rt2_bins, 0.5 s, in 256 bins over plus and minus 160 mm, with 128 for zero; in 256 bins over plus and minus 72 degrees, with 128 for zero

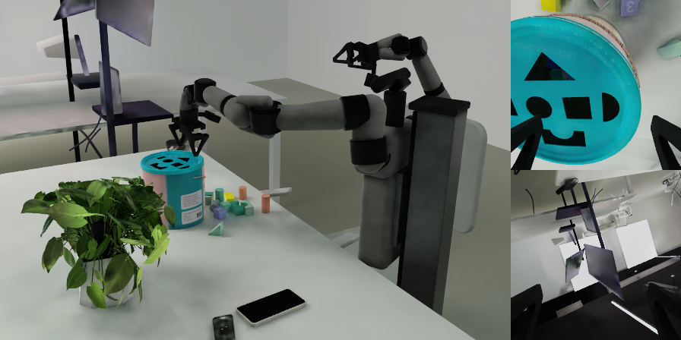R 276 -246 498, 93 2 -36, 9 95 29, 89. L 588 174 252, 11 -3 -99, -96 27 -11, 89. Camera -660 1527 845, 55 -76 -34, -81 -59 0

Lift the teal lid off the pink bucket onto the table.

0 128 128 128 128 128 128 2 126 144 126 146 127 133 2
